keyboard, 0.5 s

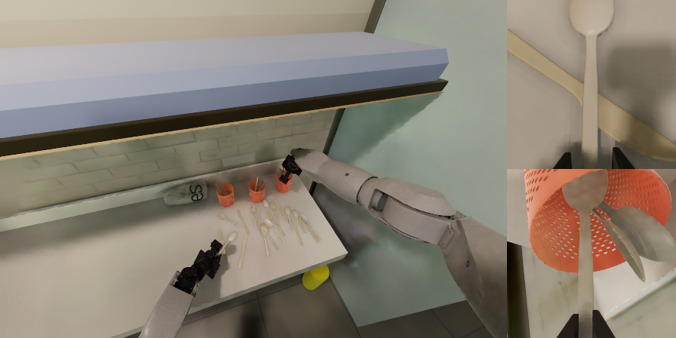R 205 681 699, 5 85 52, -82 -27 51, 8. L -160 834 305, 31 69 65, 83 14 -54, 22. Base. Camera 849, 0 70 72, 100 0 0

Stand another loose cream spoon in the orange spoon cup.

R> a1 f13 x8 L> f2 z2
